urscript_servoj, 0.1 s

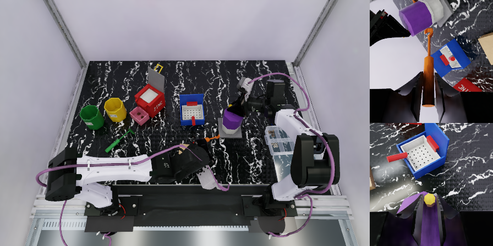R joints 0 89 54 -5 -56 -33, 373 -170 147, 42 83 -37, 89 -45 -1, 15. L joints -79 81 57 -17 -26 81, 183 -45 191, 56 -58 -59, -25 56 -79, 16. Camera -176 11 952, 51 1 -86, 0 -100 -1
servoj([0.0086, 1.5547, 0.9498, -0.0957, -0.9694, -0.5845]) # right
rq_move(211) # right
servoj([-1.3717, 1.4070, 0.9944, -0.3011, -0.4606, 1.4175]) # left
rq_move(208) # left

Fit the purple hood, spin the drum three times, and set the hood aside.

servoj([0.0313, 1.5241, 0.9123, -0.0535, -0.9248, -0.5408]) # right
rq_move(255) # right
rq_move(255) # left
